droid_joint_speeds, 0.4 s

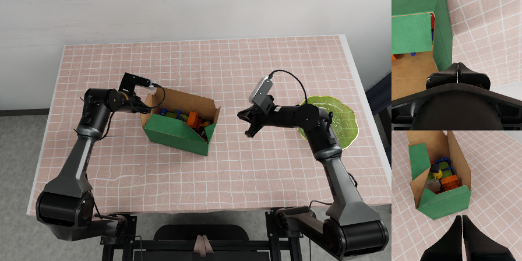R joints 6 74 -66 39 58 -63, 305 -142 249, 38 58 -72, 83 -56 -1, 0. L joints -10 91 -82 -7 59 15, 385 196 207, 41 -17 -90, 40 92 1, 0. Camera -6 1 915, 37 0 -93, -4 -100 -2

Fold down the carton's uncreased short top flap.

[0.00, 0.00, 0.00, 0.00, 0.00, 0.00, 1.00, -0.38, 0.00, 0.14, 0.20, -0.18, -0.45, 1.00]
